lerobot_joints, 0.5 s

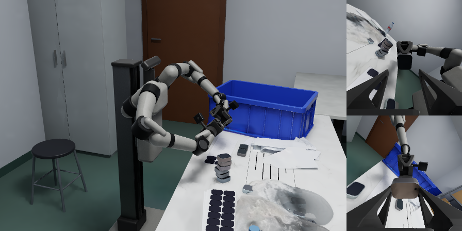R joints -42 64 -62 -114 11 -49 -19, 387 6 192, -1 100 0, 71 0 71, 57. L joints -52 81 -67 -119 92 13 -61, 391 76 194, 1 -100 -1, -70 -2 71, 71. Torso joints 480. Base. Camera 745 -1684 871, -31 89 -34, 95 33 0
{"right_j1.pos": -41.7, "right_j2.pos": 63.6, "right_j3.pos": -62.2, "right_j4.pos": -114.5, "right_j5.pos": 10.9, "right_j6.pos": -48.5, "right_j7.pos": -18.8, "right_grip.pos": 64, "left_j1.pos": -51.9, "left_j2.pos": 80.7, "left_j3.pos": -66.6, "left_j4.pos": -119.0, "left_j5.pos": 92.4, "left_j6.pos": 13.4, "left_j7.pos": -60.8, "left_grip.pos": 79, "t1.pos": 480.0, "forward.pos": 0.0, "left.pos": 0.0, "turn_left.pos": 0.0}

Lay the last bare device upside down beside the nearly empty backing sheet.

{"right_j1.pos": -41.7, "right_j2.pos": 63.6, "right_j3.pos": -62.2, "right_j4.pos": -114.5, "right_j5.pos": 10.9, "right_j6.pos": -48.5, "right_j7.pos": -18.8, "right_grip.pos": 18, "left_j1.pos": -51.9, "left_j2.pos": 74.7, "left_j3.pos": -67.6, "left_j4.pos": -122.0, "left_j5.pos": 93.2, "left_j6.pos": 12.5, "left_j7.pos": -52.1, "left_grip.pos": 80, "t1.pos": 480.0, "forward.pos": 0.0, "left.pos": 0.0, "turn_left.pos": 0.0}
